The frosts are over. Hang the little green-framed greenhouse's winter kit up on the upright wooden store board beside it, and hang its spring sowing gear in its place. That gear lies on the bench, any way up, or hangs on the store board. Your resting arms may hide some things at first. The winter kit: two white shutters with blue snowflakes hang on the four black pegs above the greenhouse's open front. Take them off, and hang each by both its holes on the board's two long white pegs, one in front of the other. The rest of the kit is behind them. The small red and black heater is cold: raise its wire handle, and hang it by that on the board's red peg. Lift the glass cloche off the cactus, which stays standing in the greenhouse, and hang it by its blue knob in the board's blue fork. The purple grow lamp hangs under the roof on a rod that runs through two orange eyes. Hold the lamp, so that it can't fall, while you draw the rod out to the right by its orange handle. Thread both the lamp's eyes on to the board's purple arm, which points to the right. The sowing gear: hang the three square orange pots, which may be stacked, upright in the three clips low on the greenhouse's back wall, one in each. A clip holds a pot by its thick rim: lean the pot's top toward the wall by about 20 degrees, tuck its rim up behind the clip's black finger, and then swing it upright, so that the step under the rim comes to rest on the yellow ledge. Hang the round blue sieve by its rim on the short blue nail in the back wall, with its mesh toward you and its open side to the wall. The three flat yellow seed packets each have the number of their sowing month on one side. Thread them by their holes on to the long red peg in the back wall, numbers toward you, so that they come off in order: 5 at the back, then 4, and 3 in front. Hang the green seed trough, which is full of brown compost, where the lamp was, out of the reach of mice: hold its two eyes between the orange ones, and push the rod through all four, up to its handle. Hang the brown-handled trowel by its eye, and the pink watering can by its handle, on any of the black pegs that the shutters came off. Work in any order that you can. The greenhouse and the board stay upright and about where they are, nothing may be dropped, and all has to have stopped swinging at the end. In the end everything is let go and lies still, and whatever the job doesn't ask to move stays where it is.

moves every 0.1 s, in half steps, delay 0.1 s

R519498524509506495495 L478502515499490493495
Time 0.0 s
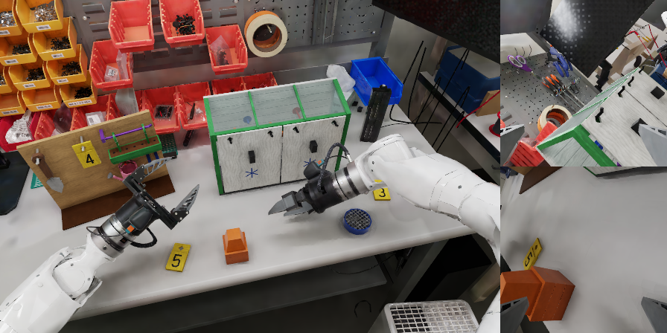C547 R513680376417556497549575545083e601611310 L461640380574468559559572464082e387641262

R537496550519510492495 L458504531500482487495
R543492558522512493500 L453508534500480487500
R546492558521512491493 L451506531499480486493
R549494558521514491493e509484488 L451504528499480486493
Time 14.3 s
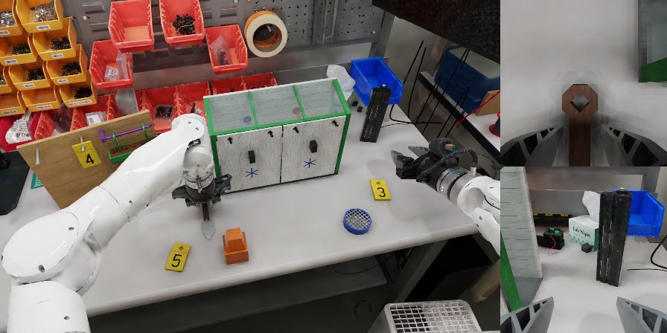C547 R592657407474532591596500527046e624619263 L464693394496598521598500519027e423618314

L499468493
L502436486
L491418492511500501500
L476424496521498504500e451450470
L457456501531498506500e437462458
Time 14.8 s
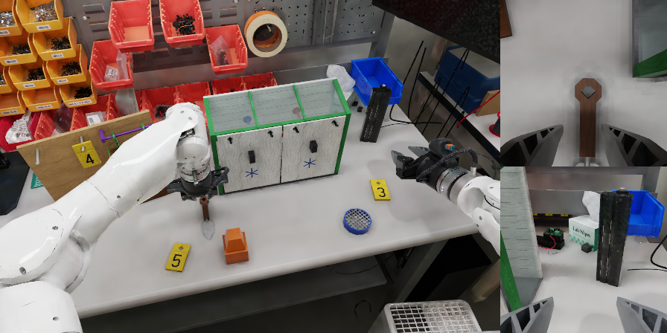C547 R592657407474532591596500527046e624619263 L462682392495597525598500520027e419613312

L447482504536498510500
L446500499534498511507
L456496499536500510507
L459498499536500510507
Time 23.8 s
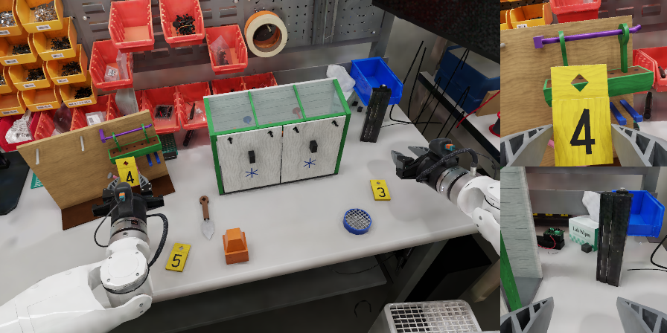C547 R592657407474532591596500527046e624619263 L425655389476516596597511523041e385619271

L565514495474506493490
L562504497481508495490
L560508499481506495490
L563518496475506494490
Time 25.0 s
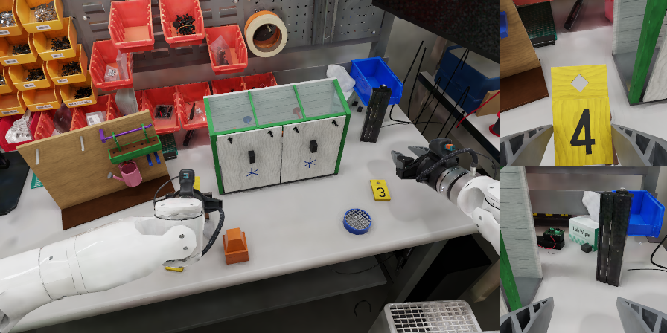C547 R592657407474532591596500527046e624619263 L461670385490566575599509505041e398616295

L561522503475504494490e546474545
L562520504476504496490e547468544
L559522504478504497490
L564528500475504497490
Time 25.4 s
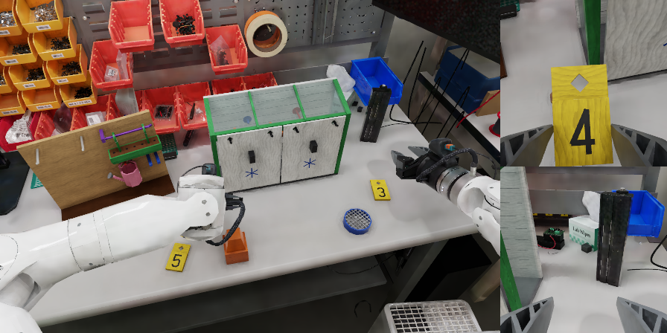C547 R592657407474532591596500527046e624619263 L473675384495578562600506500041e407612304

L564526500476502496490
L565522505476502496490e564476539
L567526501475502497490e570472537
L564522503476502499490
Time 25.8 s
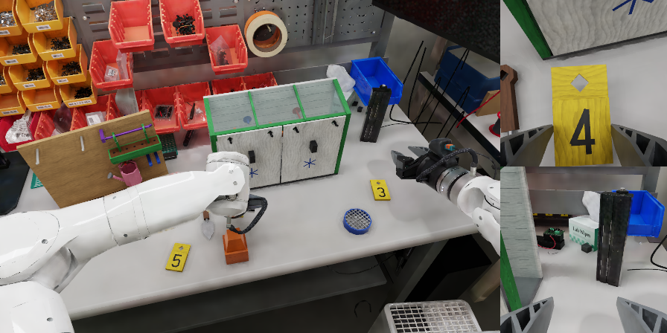C547 R592657407474532591596500527046e624619263 L487682383499589546600503496041e419610312

L539514505486500498490
L537514504488498497490
L544518498483500495490
L550518499483502495490e554498516
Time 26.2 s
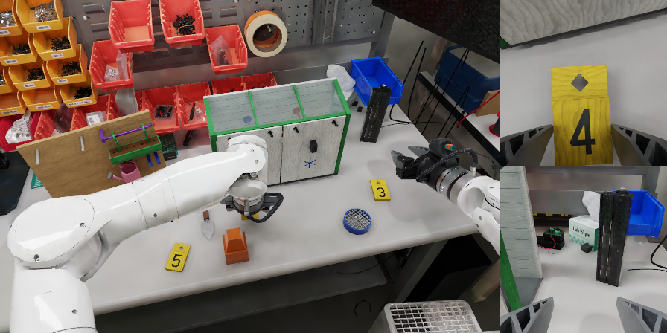C547 R592657407474532591596500527046e624619263 L496686383500594535600502495041e429609317

L537512502488500497490e546496513
L527510502492498499490
L520506502494498499490
L511512501
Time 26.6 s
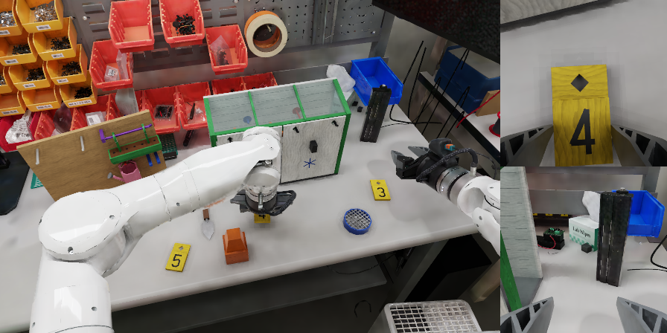C547 R592657407474532591596500527046e624619263 L503689383502596527600500494041e437610319

L506514501
L503516500
L503514500497500500490
L503514500
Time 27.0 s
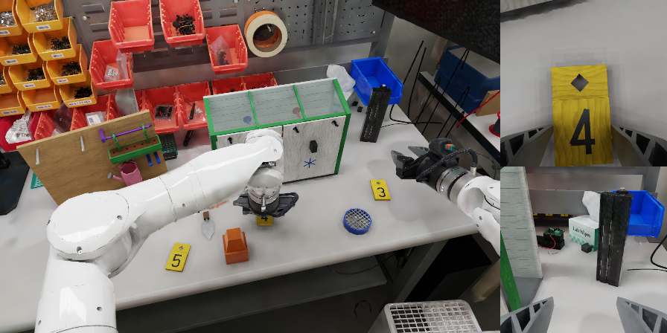C547 R592657407474532591596500527046e624619263 L504692383502597526600499494041e439611320

L503514500
L503508500
hold
hold
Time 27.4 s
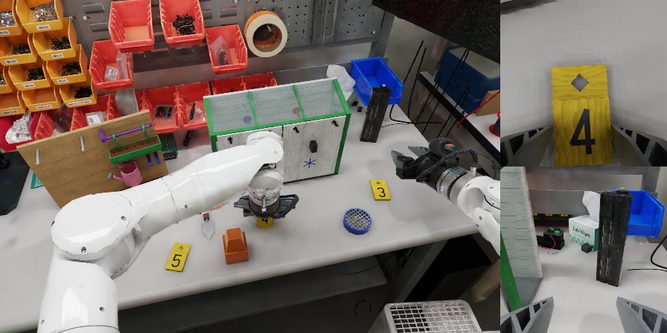C547 R592657407474532591596500527046e624619263 L504693383502597525600499494041e440612320

hold
L501500502500500500514
L500500500500500500514
L500500500500500500513
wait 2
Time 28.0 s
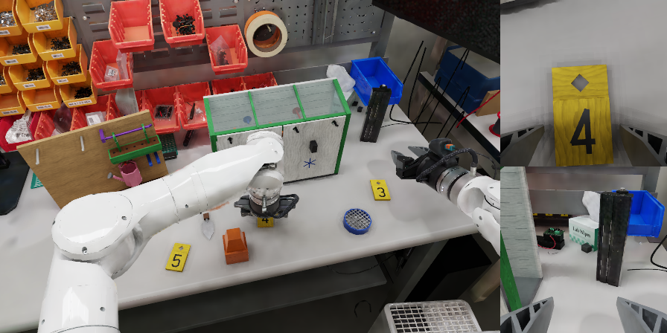C547 R592657407474532591596500527046e624619263 L504694383502597525600499494054e440612320

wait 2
L499468493
L498436484
L479408493510496500500
L458406502517494502500
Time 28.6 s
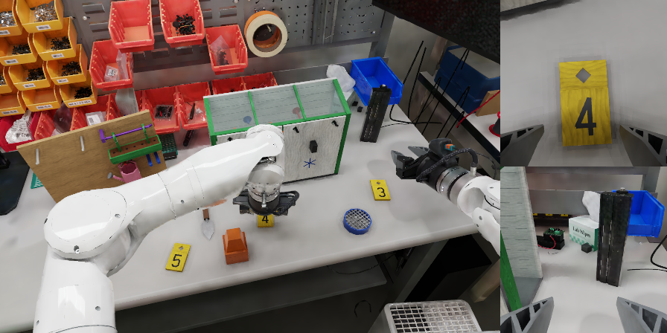C547 R592657407474532591596500527046e624619263 L503686381501597526600500495054e438608319

L445432511520492502508
L441454516522490503508
L435466518524490504505
L459478509515496503500
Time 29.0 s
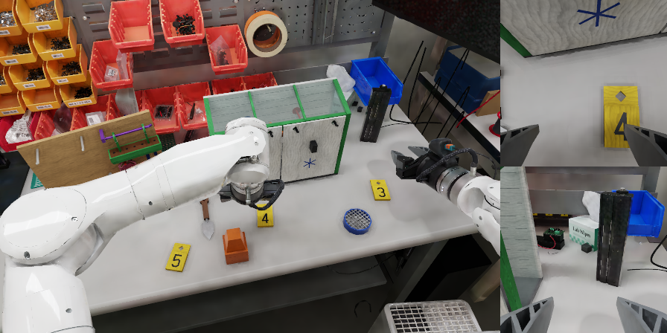C547 R592657407474532591596500527046e624619263 L492674384497592540600502502061e428602315

L459478509512496503506e471474479
L447472514518492504506e465468474
L429464520525488506500
L458480508515494503500
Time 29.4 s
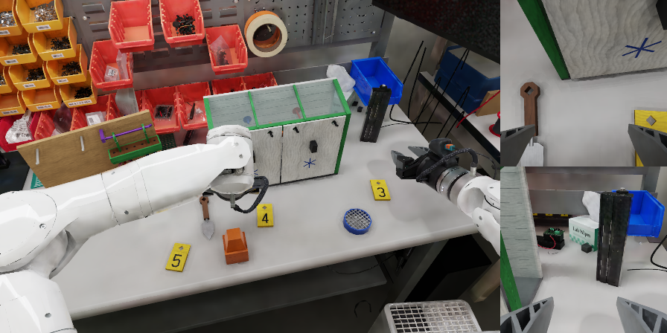C547 R592657407474532591596500527046e624619263 L482669387492586551600504508067e421598311

L459480509512494503506
L446472515518492504506e471476472
L431466519524490504500e466472466
L456478509515494503500
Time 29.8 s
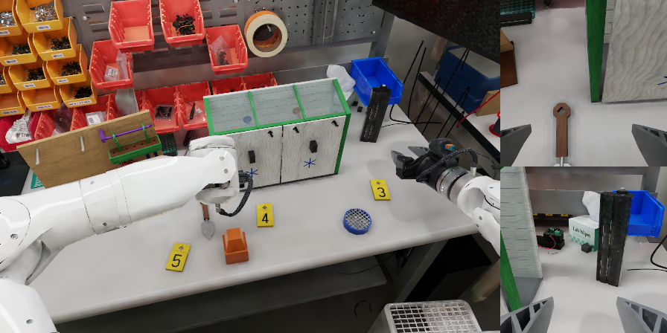C547 R592657407474532591596500527046e624619263 L472664390488579560599505514072e415596307

L458480508514494504506
L446472515519492505506
L432468518522490505500
L458480508512494503500e485482478
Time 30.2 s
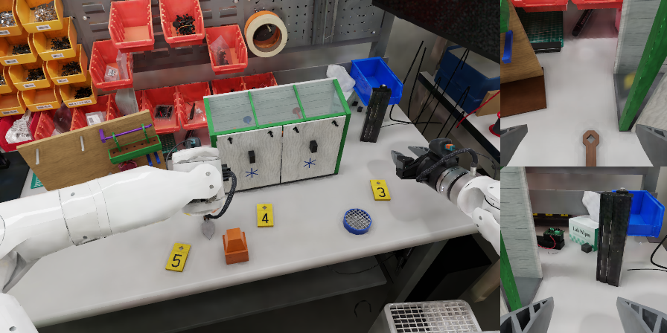C547 R592657407474532591596500527046e624619263 L461659393482570569598506520078e409594302

L458480508514494502500e485478478
L446470515521490504500
L431470516522488505500
L459480509512494503500
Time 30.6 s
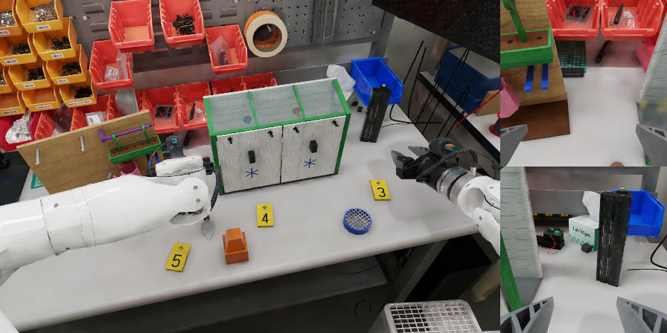C547 R592657407474532591596500527046e624619263 L451654396476560576596505527078e406592298

L456480509512494503500
L446470515521492504500
L437472514521490504500
L459482507512492503500e490492485
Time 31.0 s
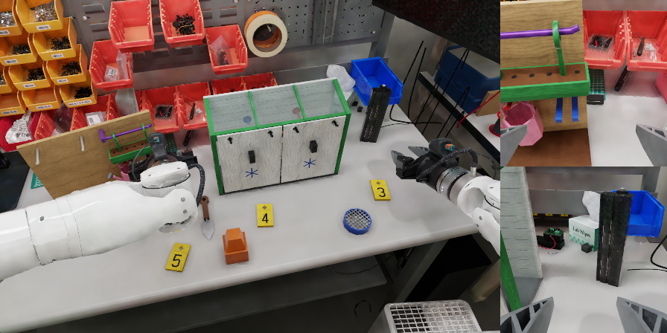C547 R592657407474532591596500527046e624619263 L441649399470549582595503532078e402593294

L467484506511494501500e494490487
L469482509511496501500
L467486506510496503500
L474486505508496501500
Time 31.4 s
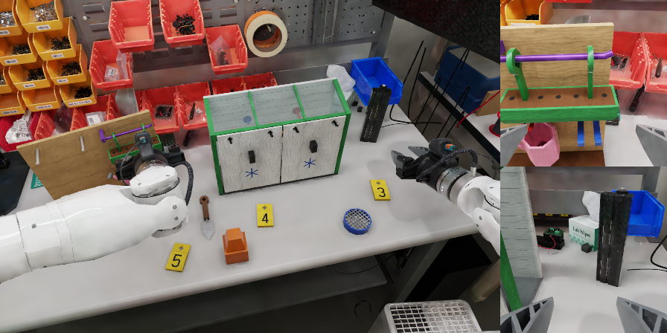C547 R592657407474532591596500527046e624619263 L434646401466542584593502537078e400592292

L478488505507496502500
L482490504506496501500
L482490504506496501500
L482490504506498501500
